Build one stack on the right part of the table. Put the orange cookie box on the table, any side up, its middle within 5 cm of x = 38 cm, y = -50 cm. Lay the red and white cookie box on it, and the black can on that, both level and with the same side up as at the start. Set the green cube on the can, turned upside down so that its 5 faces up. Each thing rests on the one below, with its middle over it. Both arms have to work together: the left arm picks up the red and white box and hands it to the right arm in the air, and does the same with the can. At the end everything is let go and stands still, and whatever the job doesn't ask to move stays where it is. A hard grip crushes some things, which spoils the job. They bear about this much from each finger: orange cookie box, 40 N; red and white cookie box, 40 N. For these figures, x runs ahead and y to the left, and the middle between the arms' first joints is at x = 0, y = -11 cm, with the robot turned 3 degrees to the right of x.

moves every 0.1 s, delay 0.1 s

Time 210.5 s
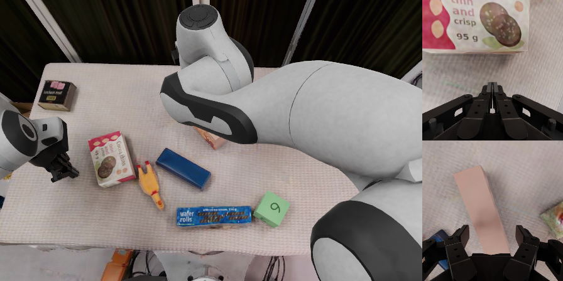C569 R489684347500600502589499545070e545570253 L398705300525595482534474410001e420558240

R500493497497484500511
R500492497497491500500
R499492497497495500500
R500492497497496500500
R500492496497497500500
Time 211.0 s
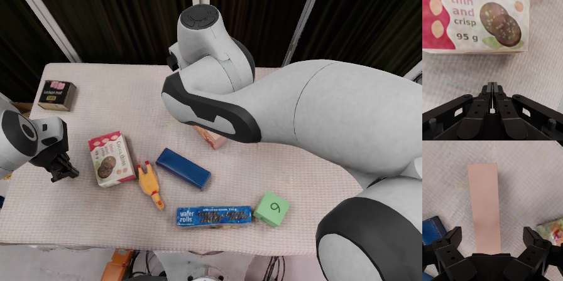C569 R489684347500600502579499561085e546570253 L398705300525595482534474410001e420558240

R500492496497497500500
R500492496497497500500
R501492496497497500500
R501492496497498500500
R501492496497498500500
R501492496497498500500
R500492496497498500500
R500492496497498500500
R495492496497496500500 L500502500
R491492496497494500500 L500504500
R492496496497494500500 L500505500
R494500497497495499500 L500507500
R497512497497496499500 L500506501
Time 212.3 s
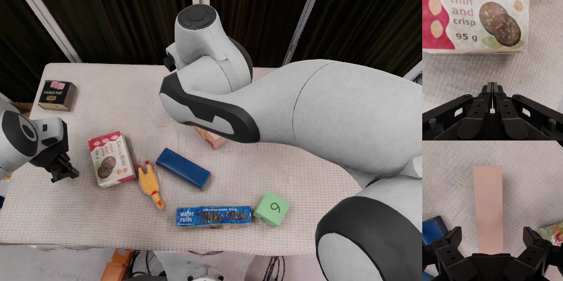C569 R488685346499600502578499563085e546571254 L398705299525595482534474410001e420558240

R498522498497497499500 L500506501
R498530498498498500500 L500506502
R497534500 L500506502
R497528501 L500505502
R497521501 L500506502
